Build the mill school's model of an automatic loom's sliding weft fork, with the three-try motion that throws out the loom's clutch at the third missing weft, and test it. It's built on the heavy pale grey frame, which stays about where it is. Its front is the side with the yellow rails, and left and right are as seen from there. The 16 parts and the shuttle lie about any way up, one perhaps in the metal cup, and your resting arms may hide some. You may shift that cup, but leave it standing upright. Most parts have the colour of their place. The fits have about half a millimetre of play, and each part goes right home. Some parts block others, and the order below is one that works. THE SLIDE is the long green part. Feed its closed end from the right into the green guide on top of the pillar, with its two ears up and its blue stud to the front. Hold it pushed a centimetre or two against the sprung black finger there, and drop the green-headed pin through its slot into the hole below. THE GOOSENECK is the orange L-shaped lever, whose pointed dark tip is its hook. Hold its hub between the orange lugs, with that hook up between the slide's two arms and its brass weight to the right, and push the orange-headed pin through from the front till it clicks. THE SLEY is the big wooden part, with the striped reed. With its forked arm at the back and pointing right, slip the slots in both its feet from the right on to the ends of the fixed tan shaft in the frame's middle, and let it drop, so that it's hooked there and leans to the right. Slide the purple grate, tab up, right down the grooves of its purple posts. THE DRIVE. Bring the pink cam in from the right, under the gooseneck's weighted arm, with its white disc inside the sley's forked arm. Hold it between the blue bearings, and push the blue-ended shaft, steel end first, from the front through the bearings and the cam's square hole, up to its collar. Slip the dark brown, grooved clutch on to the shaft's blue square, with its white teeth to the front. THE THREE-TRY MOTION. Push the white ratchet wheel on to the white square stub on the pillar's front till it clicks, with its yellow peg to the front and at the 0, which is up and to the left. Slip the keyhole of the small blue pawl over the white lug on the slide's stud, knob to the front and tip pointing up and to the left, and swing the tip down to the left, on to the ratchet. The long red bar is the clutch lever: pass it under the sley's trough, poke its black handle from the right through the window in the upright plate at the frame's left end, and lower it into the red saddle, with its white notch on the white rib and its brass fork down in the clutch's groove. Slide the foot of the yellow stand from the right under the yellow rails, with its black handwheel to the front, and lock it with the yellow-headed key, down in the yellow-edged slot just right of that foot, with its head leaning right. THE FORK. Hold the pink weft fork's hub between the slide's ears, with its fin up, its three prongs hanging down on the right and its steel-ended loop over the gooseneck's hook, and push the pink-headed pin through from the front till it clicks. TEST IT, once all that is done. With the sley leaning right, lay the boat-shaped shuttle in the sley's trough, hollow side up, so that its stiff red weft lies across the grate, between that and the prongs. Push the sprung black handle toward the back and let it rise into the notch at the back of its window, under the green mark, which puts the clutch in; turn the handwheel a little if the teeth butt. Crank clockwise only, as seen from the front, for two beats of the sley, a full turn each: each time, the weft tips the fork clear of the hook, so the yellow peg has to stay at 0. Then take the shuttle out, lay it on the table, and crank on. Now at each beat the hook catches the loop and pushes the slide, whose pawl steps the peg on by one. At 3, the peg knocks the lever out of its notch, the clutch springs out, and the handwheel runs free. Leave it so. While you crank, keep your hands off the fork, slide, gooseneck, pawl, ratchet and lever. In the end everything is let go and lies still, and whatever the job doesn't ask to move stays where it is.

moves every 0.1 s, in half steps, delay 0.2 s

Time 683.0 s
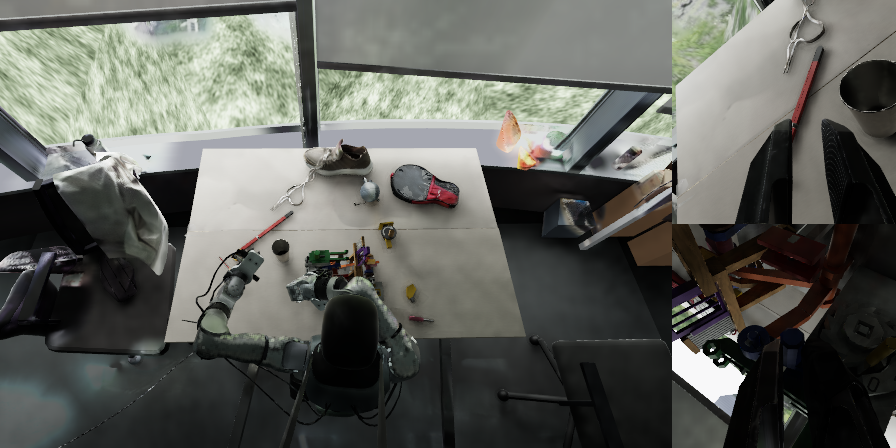C563 R502759340543571555417556493011e517699304 L444750354523542587576548456015e436702281

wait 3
R502502502
hold
hold
R502502500500500500514
R502502500500500498510
R502500502500500498506
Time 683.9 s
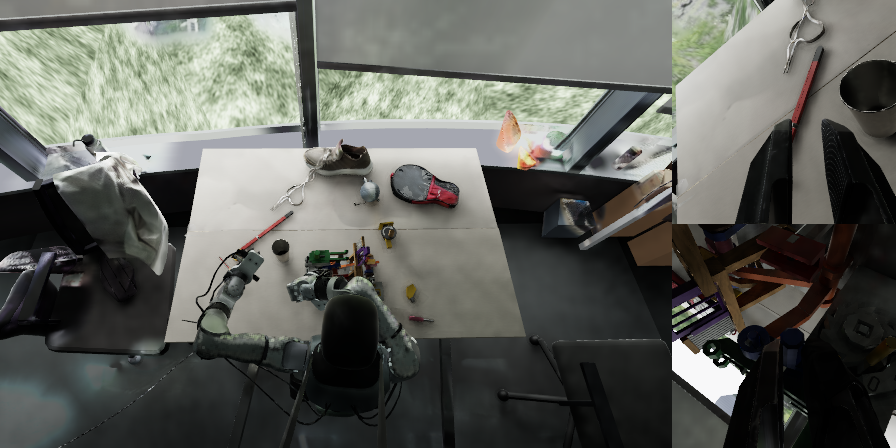C563 R502759339543571555417556492013e517699304 L444750354523542587576548456015e436702281

R502498504
R502498504
R502498504
hold
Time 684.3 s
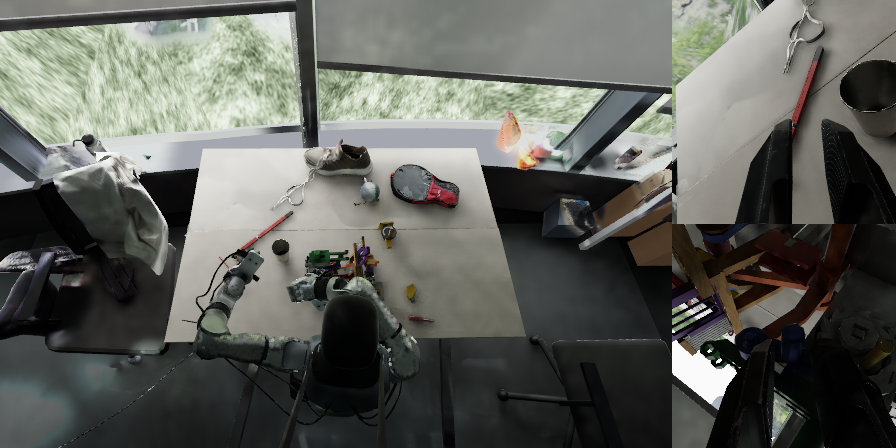C563 R502759339543571555418556491020e517699304 L444750354523542587576548456015e436702281

hold
hold
hold
hold
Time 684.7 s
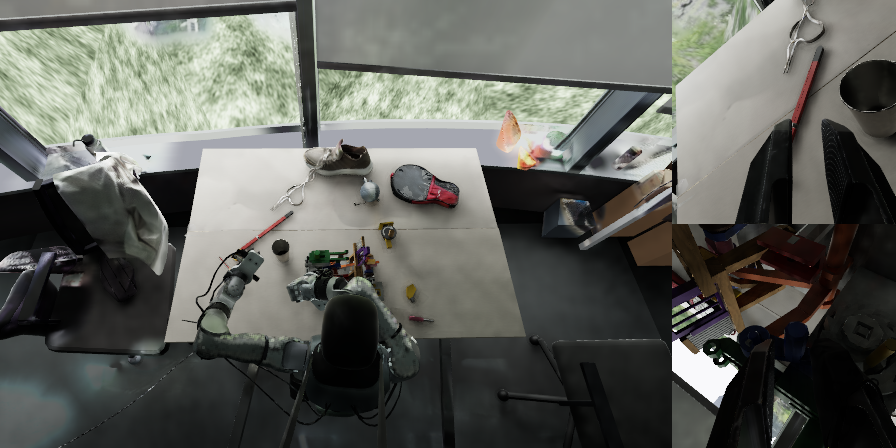C563 R502759340543571555418556492020e517698304 L444750354523542587576548456015e436702281

R493492493 L494508503498492496500
R489482487 L489514507495484492500
R484474481 L483522512493470485500
R482472478496500502500 L481526514490464483500
R490478483489502507500 L481528516490462481484
R497484488483504512500 L479528516490462481484
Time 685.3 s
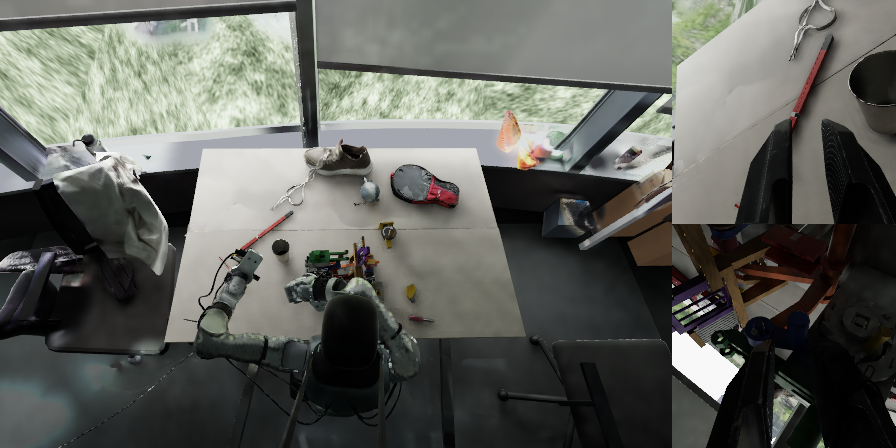C563 R500756337544571555418557493020e517697303 L441753355513545588585541466015e435704282

R503488494481506514500e514476499 L479526516490460481500
R503492492477506514500e512480499 L479524516490460481500
R507492493477508516500 L481526514490460481500
R508490495475510516500 L479526514490462481500
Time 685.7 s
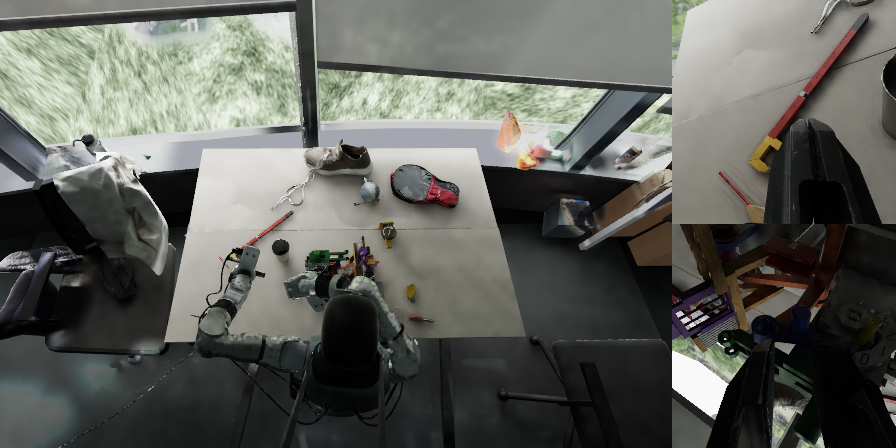C563 R500753335541579546414550490020e519694304 L437759358497550586595529486000e434709283

R510490495472512519500 L479524514490462481500
R509488493468514523500 L477522516490460481500
R509484493468516527500 L477522516490460481500
R509484491468516527500 L479524516490462483500
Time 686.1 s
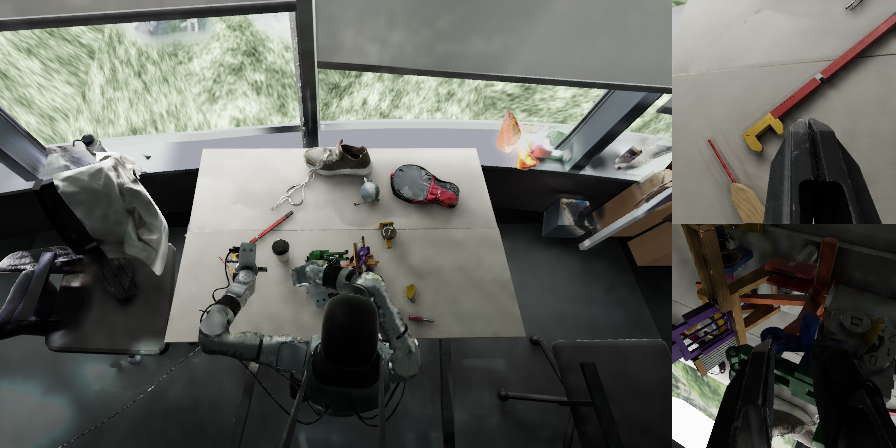C563 R503752336535589529408539491020e524693306 L433764360483557580598518508000e433715286

R509486491469516529500e534498515 L477524514490462483500
R507486491467516529500e533500513 L477522514490462483500
R509486493469518531500 L477522516492460481500
R509484493469522531500 L479522516492460481500e517552529
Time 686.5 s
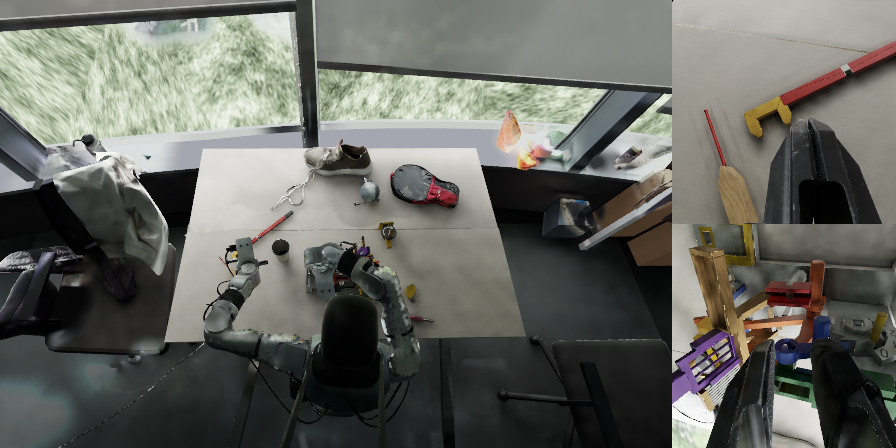C563 R506749335522597508403523496020e532693310 L429770362471565570595509530000e435723290

R510482495471522531500 L477524516492460481500e521554530
R505482493473522533500 L474516518492462483500
R503480494475522534500 L464522523493462487500
R505480493477522534500 L470536525493464485500
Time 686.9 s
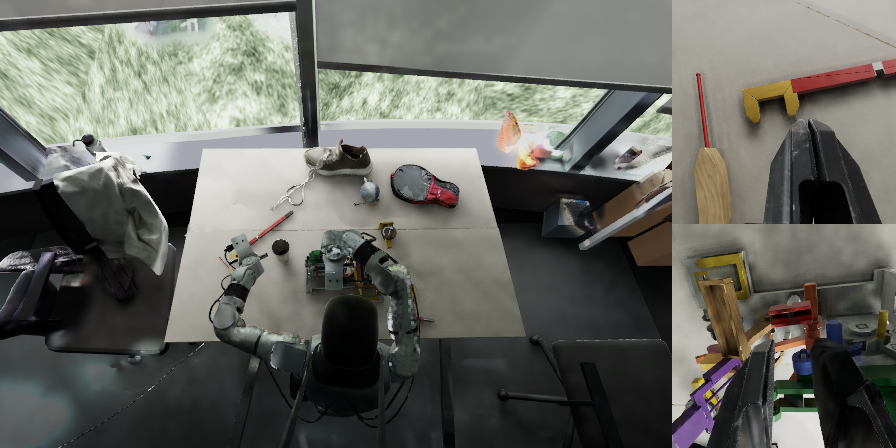C563 R509747335505599488401507510020e540695313 L425776364464574557585501553000e438730296

R503482492475522534500 L477528514493476493500
R503480492477524532500 L484510501496490500500
R503480492479526534500e536498497 L496496502e508516501
R503480494481526534500 L507494509e508520501
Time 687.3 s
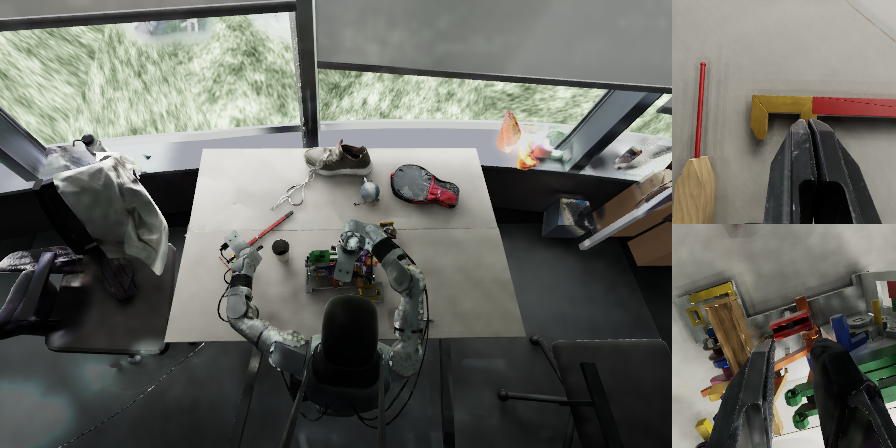C563 R513745335485596475404492527020e548696315 L421781366460578548574498567000e443734303

R507482493481528534500 L505490510
R506480495481528534500 L501486510
R507484493481528532500 L505494506
R506484495483530532500 L507498505
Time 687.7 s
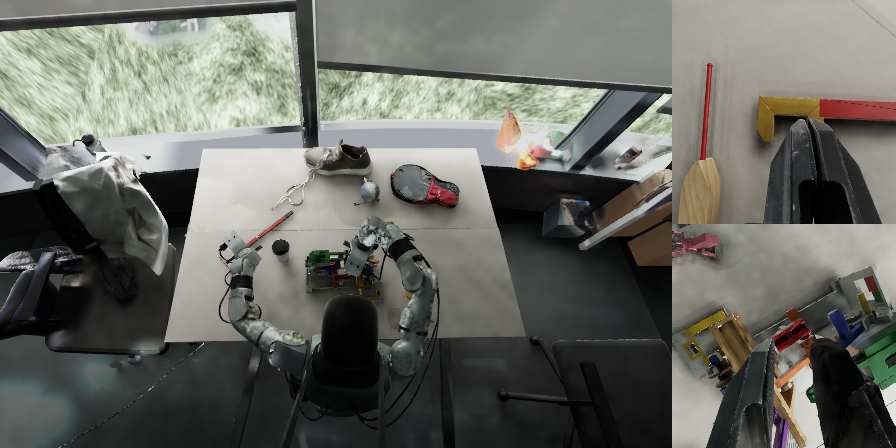C563 R516743335463588469414480546020e557697314 L421781366460578548575498566000e444736303

R506482497485532532500 L504498504
R506482497485532532500
R508484497487532531500
R508486497489532531500 Le506512501
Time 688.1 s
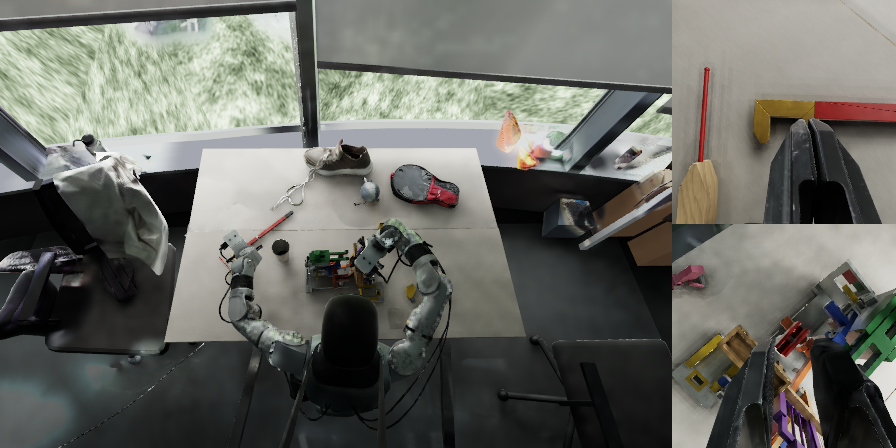C563 R520742336443577472430472566020e566698311 L421781367460577549575498566000e444736303

R508486497491532531500 Le506514501
R508486499489534531500
R512486499491534529500 L496500498
R512488501491536529500
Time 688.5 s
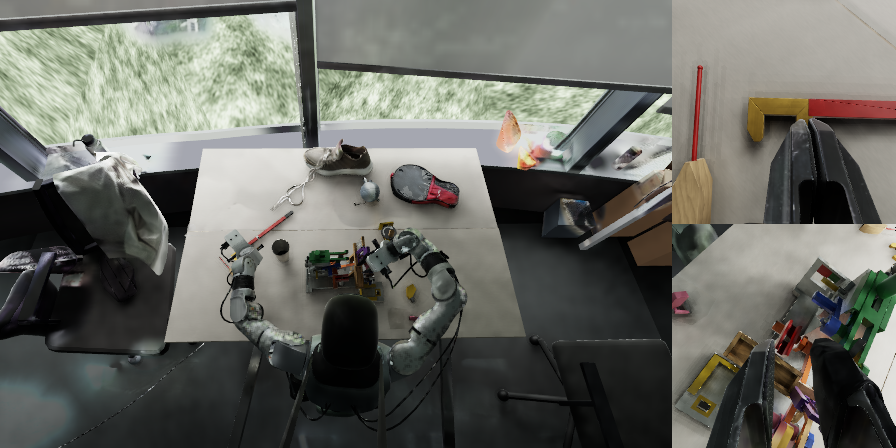C563 R525741336426565482452467582020e574699306 L422780367460577549576497565000e445737303

R514488501492536527500
R514490501492536527500
R516490501494536525500
R516492501494536525500
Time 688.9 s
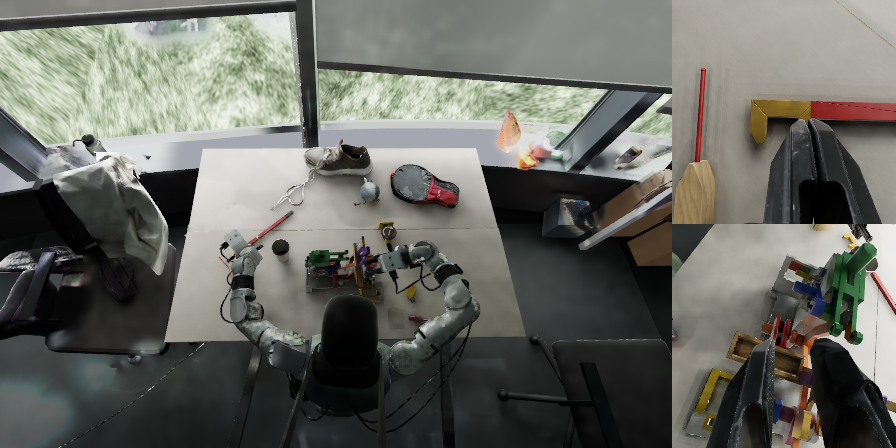C563 R530741337415553499478467592020e581700299 L422780367460577549576498565000e445737303

R518494502494538523500
R520496502494538523500
R522498502494538521500
R524500502496538518500e524516452
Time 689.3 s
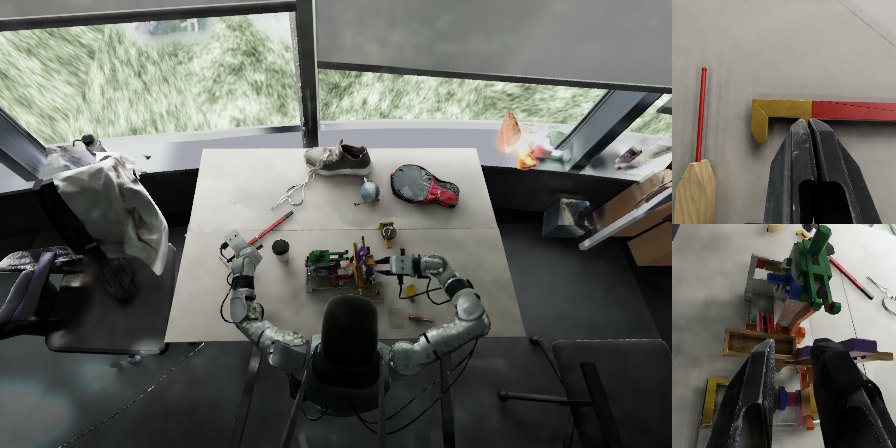C563 R536741338412543520507470595020e586702291 L422781367460577549575498566000e445737303

R524500502495538516500e522516450
R522494504499538514500
R523490508501538512500
R529496505499540510500
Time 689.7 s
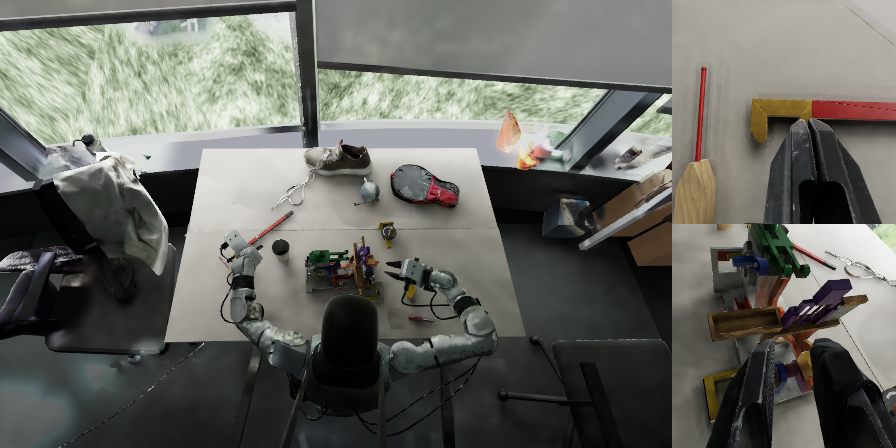C563 R544743339418537543536476590020e590704282 L422781367460578549575498566000e445737303

R535504505497540508500
R537508505497540506500
R541510506498540502500
R543510506498540498500
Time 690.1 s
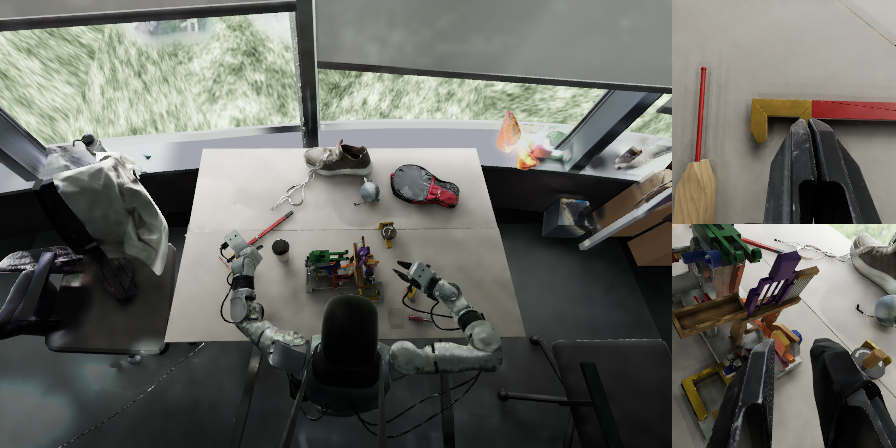C563 R553744341431535564560479577020e592705274 L422781367460578549575498566000e445737303

R547510508497540494500
R551510509497540492500
R557510511499538486500
R560508515500536482500
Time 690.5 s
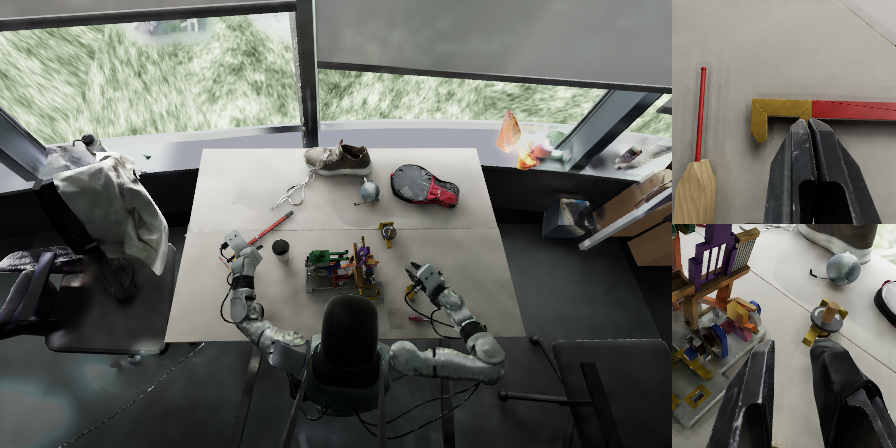C563 R563747342450538578577478560020e592705269 L422781367460578549575498566000e445737303

R564506518504532478500
R560502519506526475500
R550498516506518479500
R541498514504510482500
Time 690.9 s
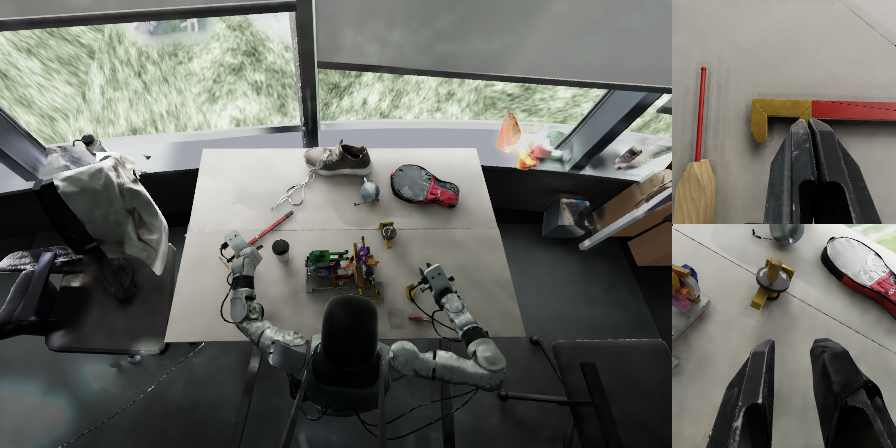C563 R577750344476544587586468539020e591705266 L422781367460578549575498566000e445737303

R534494515505504484500
R528494516505502486500
R517494514505500488500
R511492513505500491500
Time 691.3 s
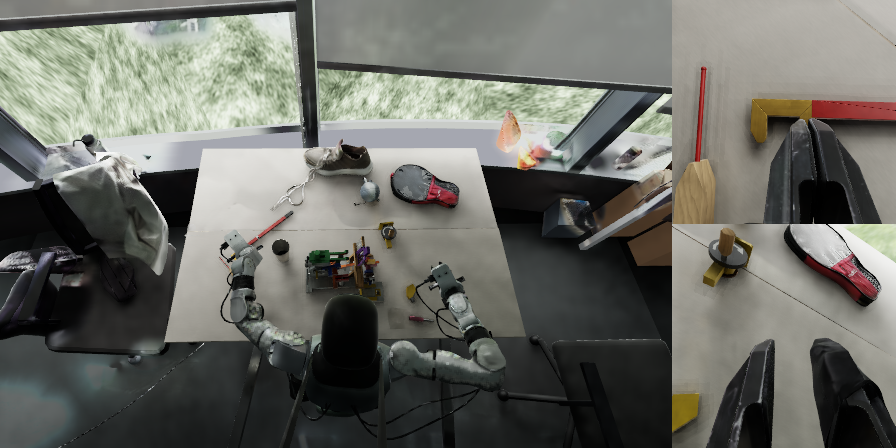C563 R586751345487545588585459533020e591705267 L422781367460578549575498566000e445737303

R509492511505498493500
R507492509503498494500
R505492510503498494500
R503494510503498494500
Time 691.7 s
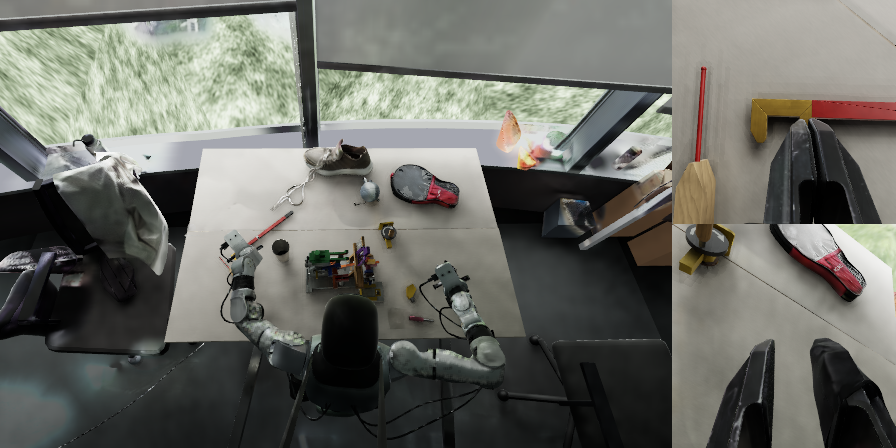C563 R590751346491545589583454531020e591705268 L422781367460578549575498566000e445737303

R503492512504498496500
R497492510
R491492509
R489492507
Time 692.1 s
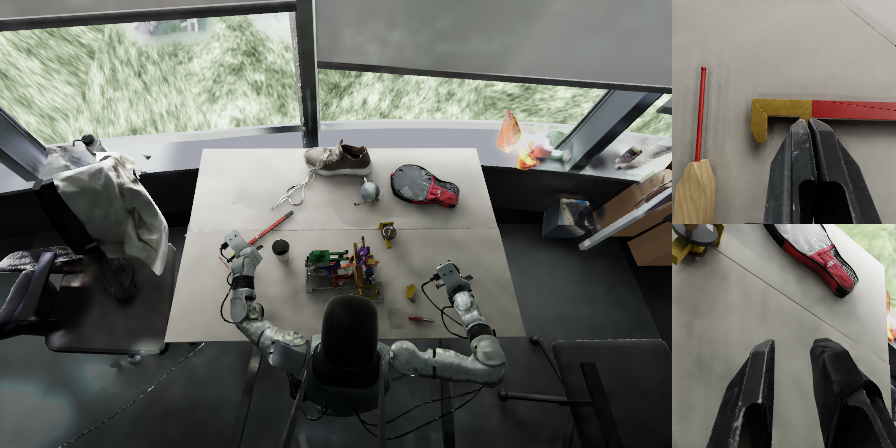C563 R592751347494545589582451530020e592705268 L422781367460578549575498566000e445737303

R489492507
R489492507504496500500
R487492507
R489492507
R490492505
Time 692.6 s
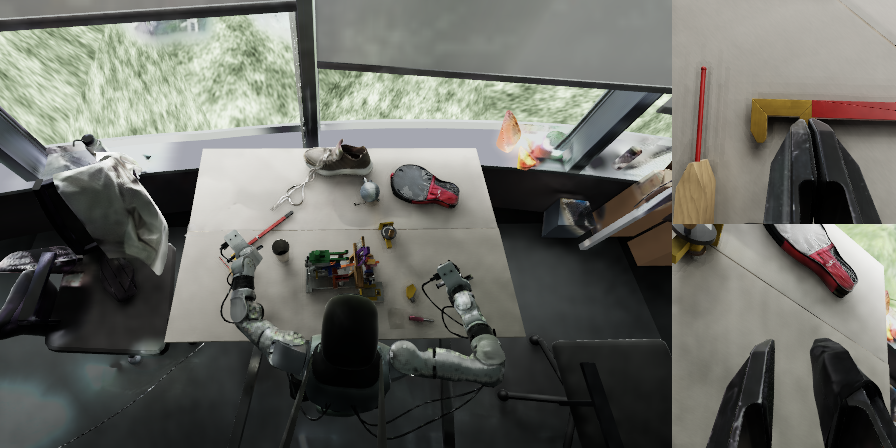C563 R592751347494545589582451531020e592705269 L422781367460578549575498566000e445737303

R496496502
R496498500
hold
hold
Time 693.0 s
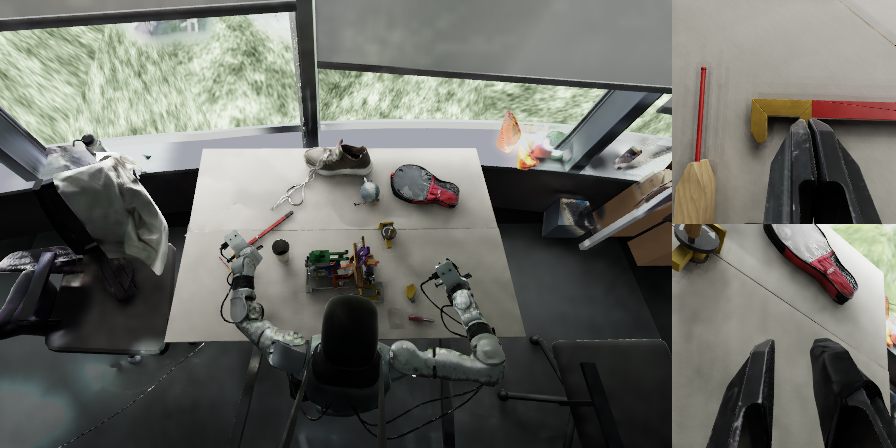C563 R590751348492544589581451531020e592705269 L422781367460578549575498566000e445737303

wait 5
L496504502
L494508505
L493508507
L491506511
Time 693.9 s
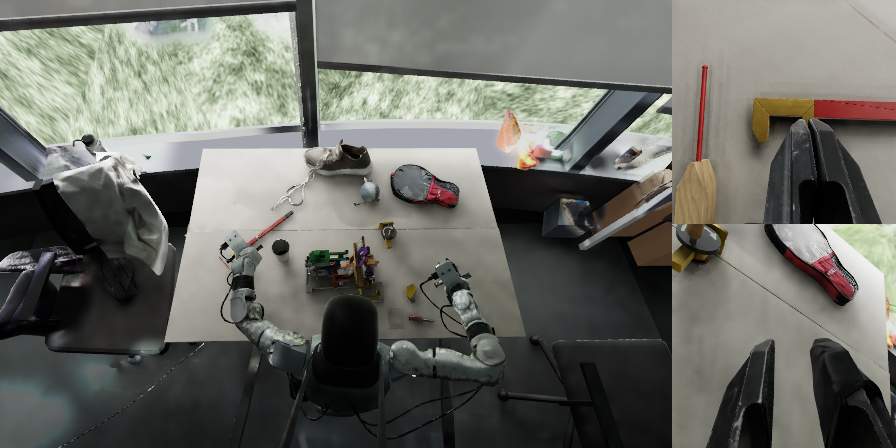C563 R590751348492544590581451531020e592705269 L421782367460578548575498566000e445737303

L489508511
L491508509
L492506505
L496504502
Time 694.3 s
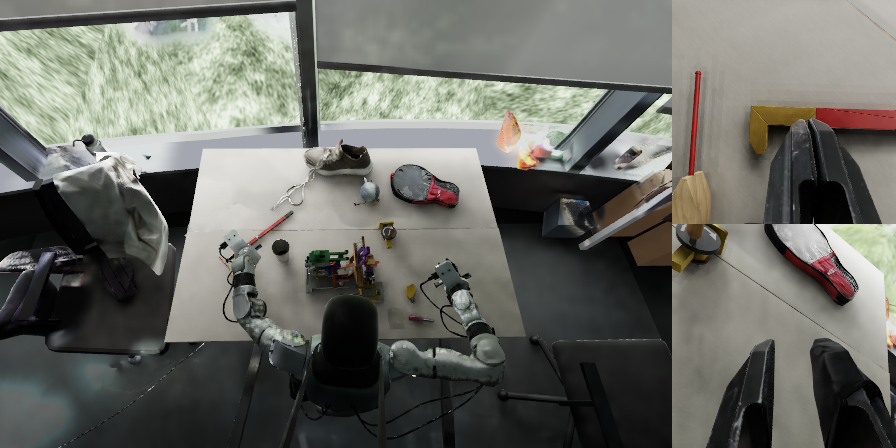C563 R590751348492544590581451531020e592705269 L420784368460578548575498566000e447737305

L498502504
L501504506
L500506502
L500500500
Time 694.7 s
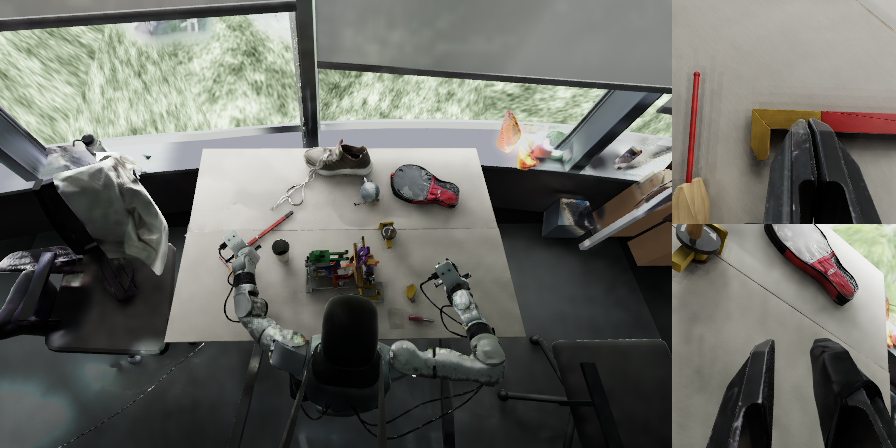C563 R590751348492544590581451531020e592705269 L419785368460578548575498566000e448737306

L500500500
hold
hold
hold
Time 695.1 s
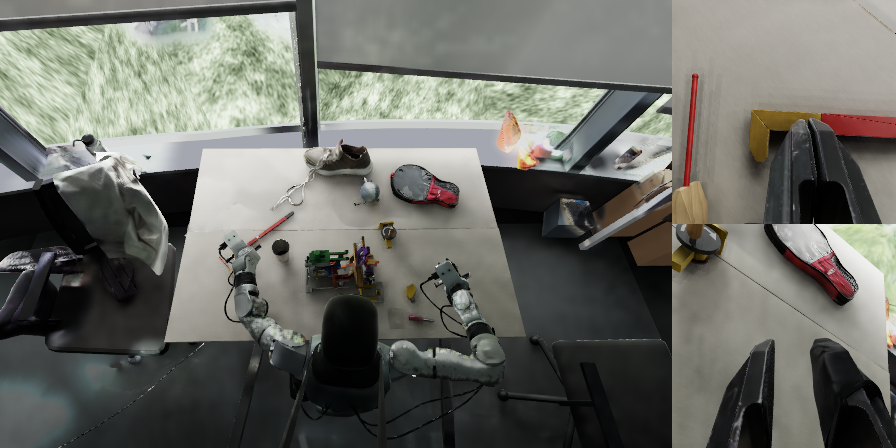C563 R590751348492544590581451531020e592705269 L419785369460577549575498566000e448737306

hold
L502502496
L503504494
L511508491
L515510487
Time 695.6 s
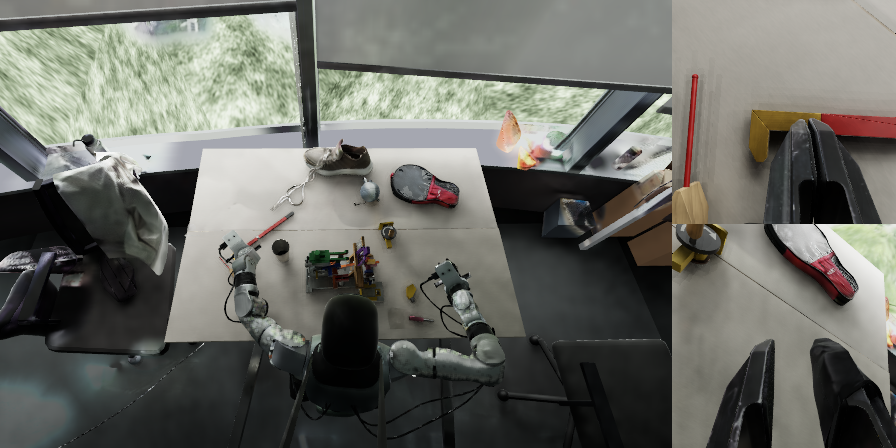C563 R590751348492544590581451531020e592705269 L419785369459577549576499565000e447738305

L520510482
L524512480
L526510480
L526510480499500494500
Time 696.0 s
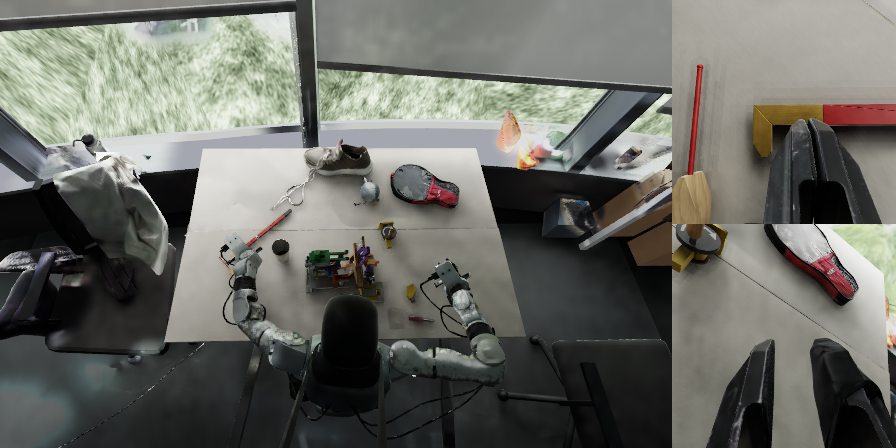C563 R590751348492544590581451531020e592705269 L420785367457575550575499566000e446740302

L528512479499500494500
L528510477497500494500
L528510477497500494500
L528510475497502494500
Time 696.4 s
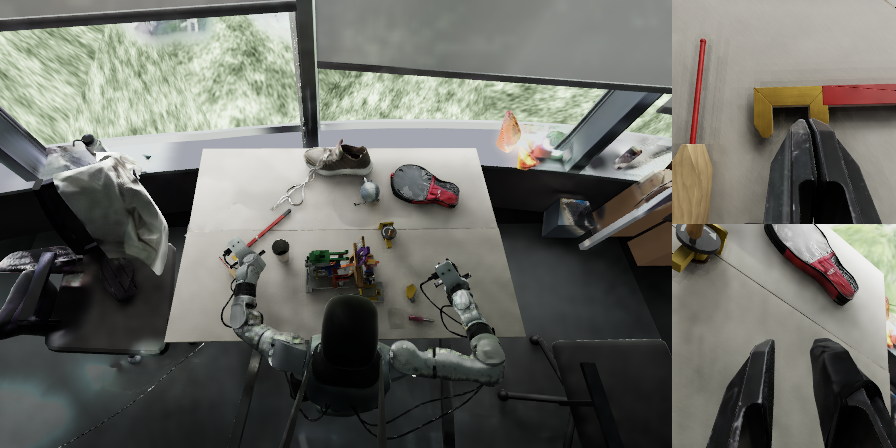C563 R590751348492544590581451531020e592705269 L423785364457575550574498567000e444742298

L526508478
L525500484e504522480
L522504482e506524481
L520506482
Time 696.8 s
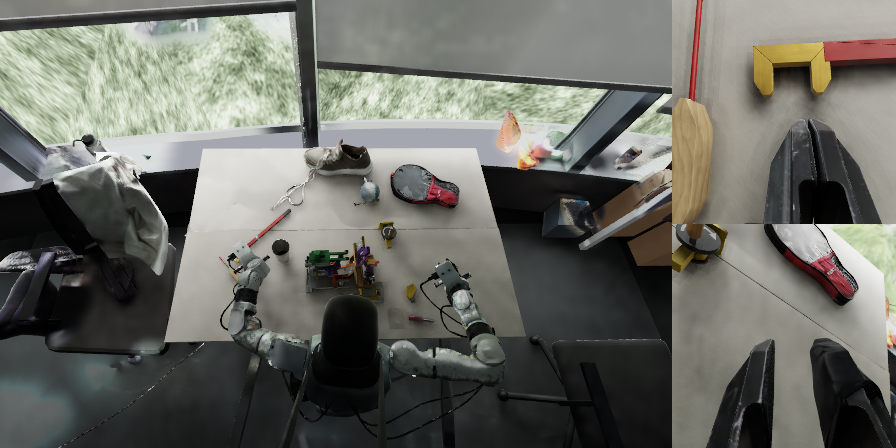C563 R590751348492544590581451531020e592705269 L428787359459577549575498566000e443744294

L518506480
L520510478
L522510476
L522510478
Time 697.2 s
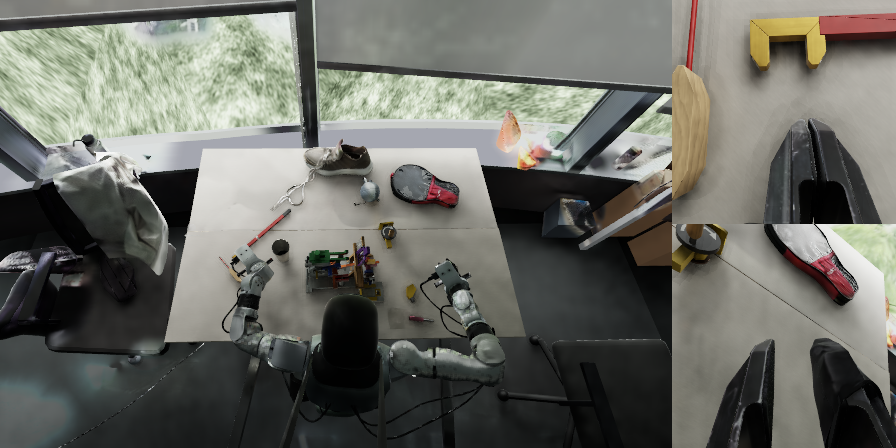C563 R590751348492544590581451531020e592705269 L431787357459576550575498566000e444747291

L516514482
L517514484
L516512482e511518487
L518512478e511520485
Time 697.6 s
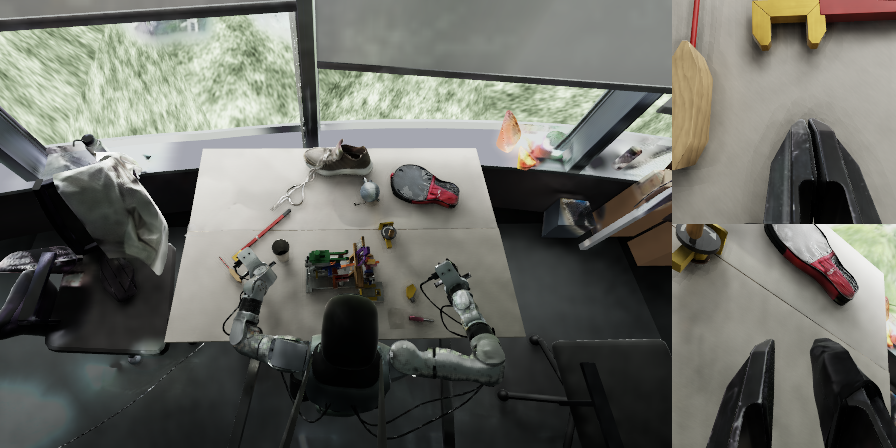C563 R590751348492544590581451531020e592705269 L432787355458576551575497566000e444749289

L512510481
L510508483
L512510481
L510510483
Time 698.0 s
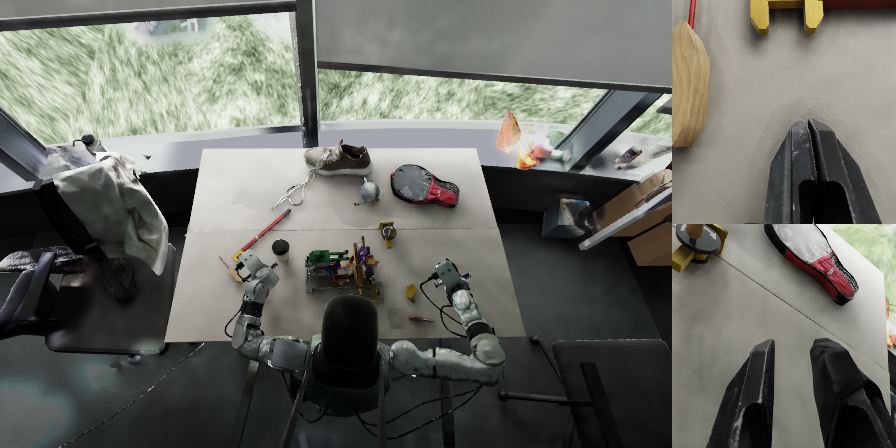C563 R590751348492544590581451531020e592705269 L435787353459576551575496566000e445750287

L507510487
L505512489
L503512492
L500500500500500500500
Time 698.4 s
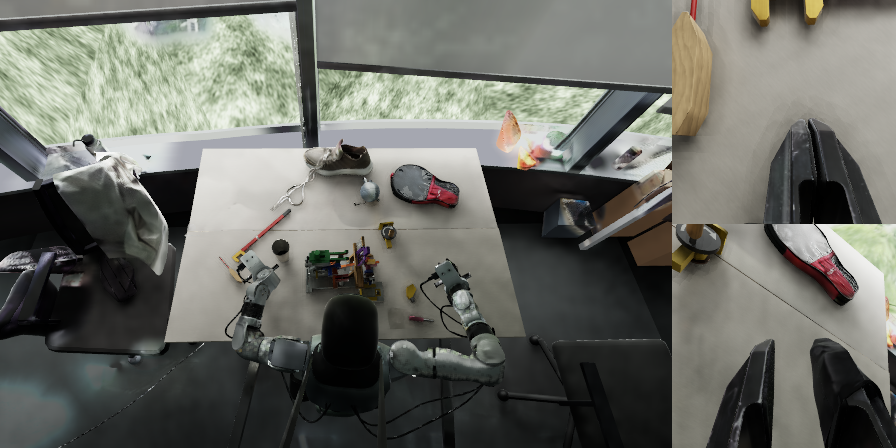C563 R590751348492544590581451531020e592705269 L435787352459576551575497566000e445751287

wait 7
L500490500
L500480500
L491462507500498500540
L479442516504496500540
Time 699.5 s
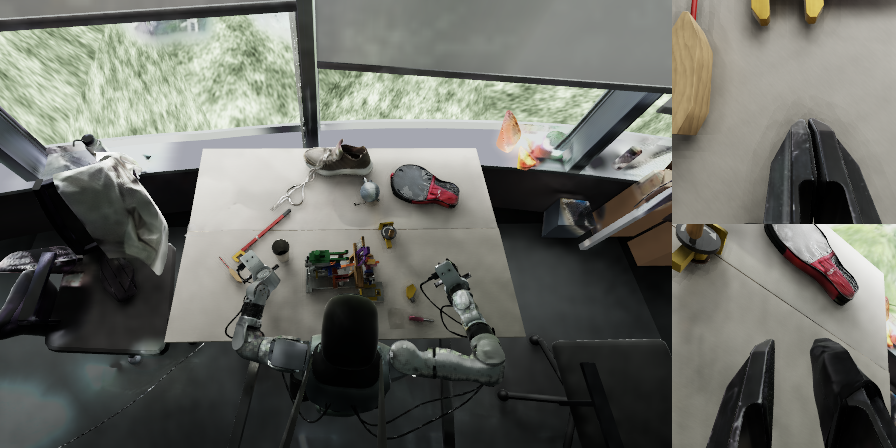C563 R590751348492544590581451531020e592705269 L436787352459577549576498565000e445750287

L462448526504492498540
L456468526502490498523
L454482524500488498509e505488532
L468486519500492498500e508496523
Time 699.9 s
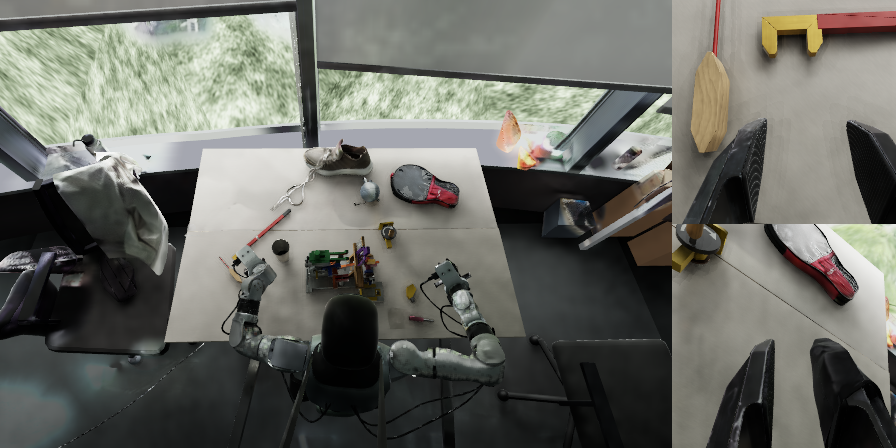C563 R590751348492544590581451531020e592705269 L432780354458577548574498567047e443748289

L469492517502494502500
L473496514502496502500
L475498516504496502500
L479498516
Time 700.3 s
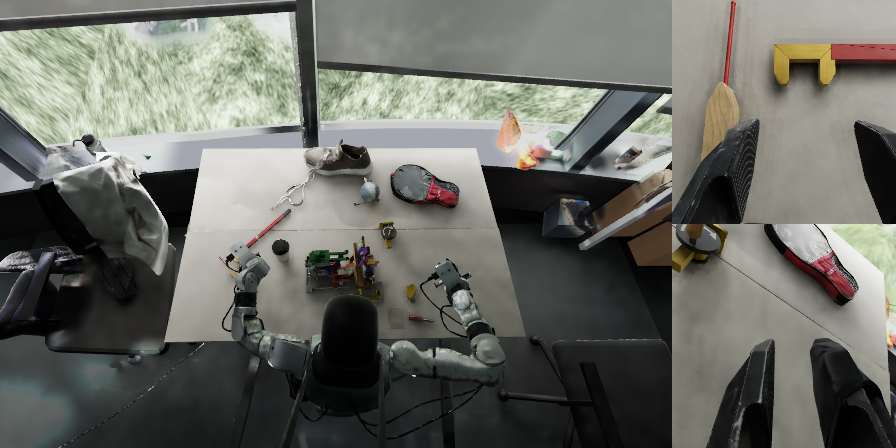C563 R590751348492544590581451531020e592705269 L427780357458579545571498570053e444746294

L479496516504496504500
L479494516504496504500
L477492516504496504500
L479492514504496504500
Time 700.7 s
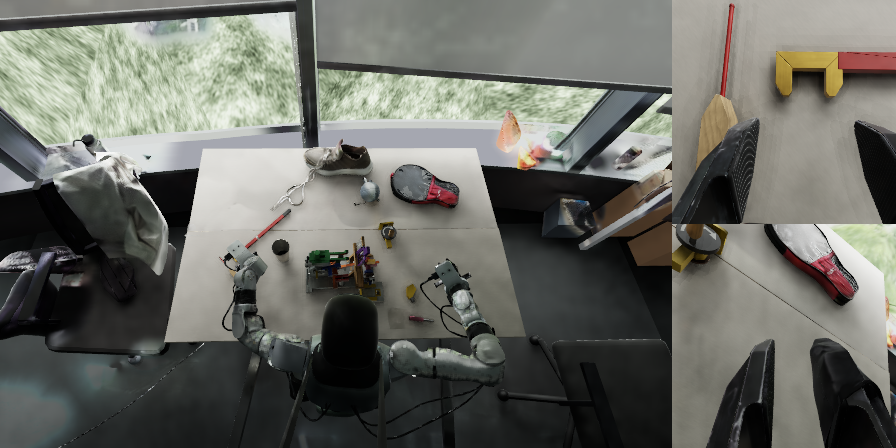C563 R590751348492544590581451531020e592705269 L425783358458579544571498571053e445746295

L483488512504498504500
L487486509504498504500
L491484509504498504500
L491482509504498504500
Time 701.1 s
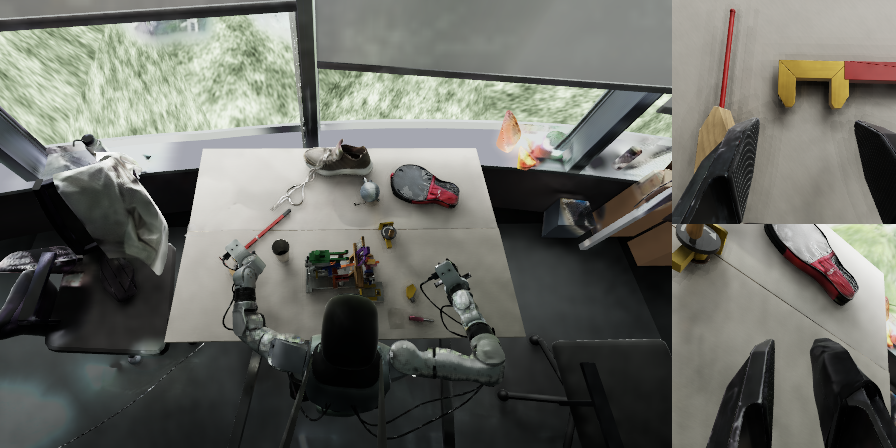C563 R590751348492544590581451531020e592705269 L423784359458580544570498571053e445745296

L491482509504498504500
L493482509504498504500
L495488507
L496492504
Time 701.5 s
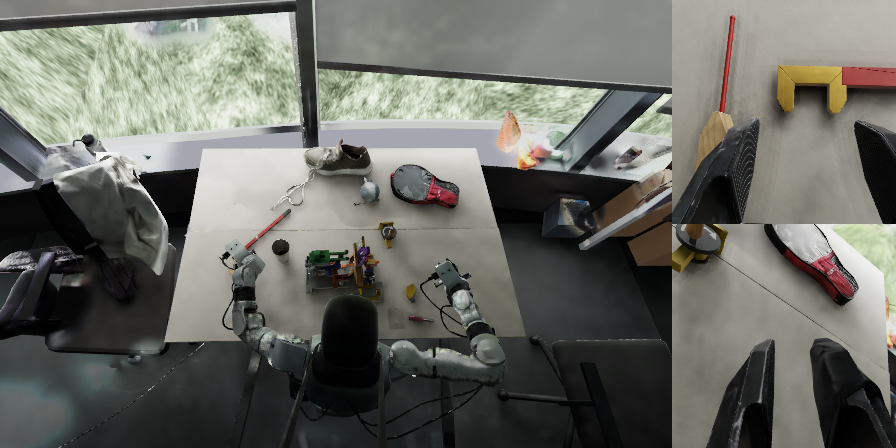C563 R590751348492544590581451531020e592705269 L423783360458579545570498571053e445745297

L498494504
hold
hold
hold
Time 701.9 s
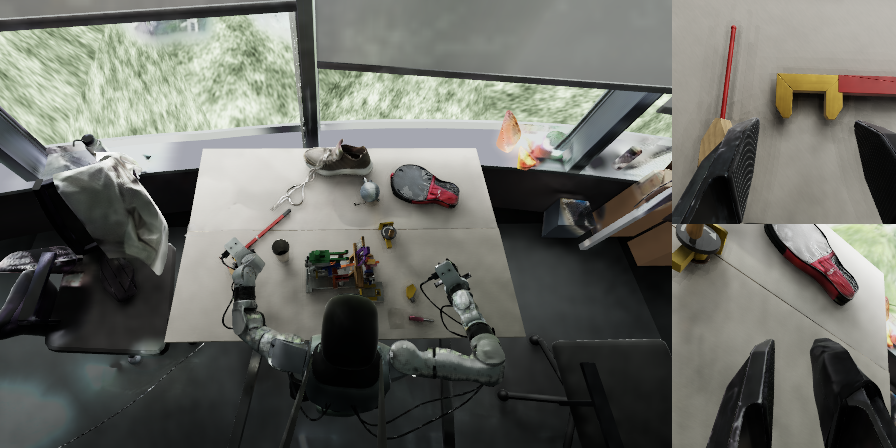C563 R590751348492544590581451531020e592705269 L423782361457578545570497571053e445744297

hold
L496506504
L493512509502498502500
L495512507
L497514506
L499516508
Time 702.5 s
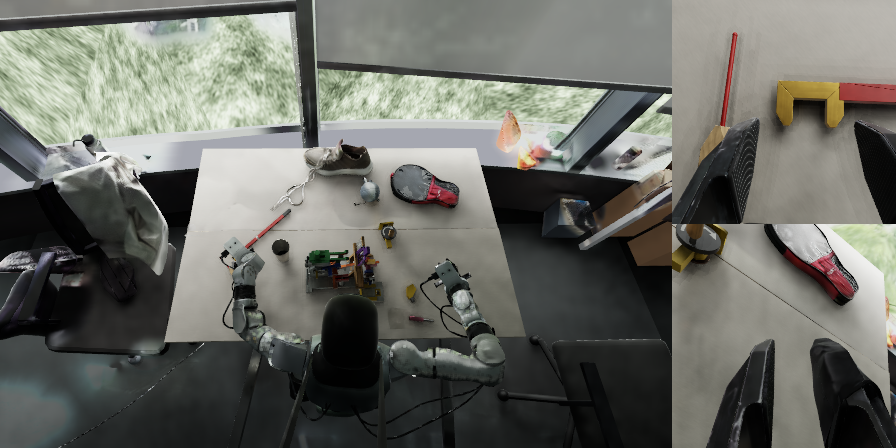C563 R590751348492544590581451531020e592705269 L421782361455577545569498572053e446744298

L497518508
L498516504
L498516504
L499516506
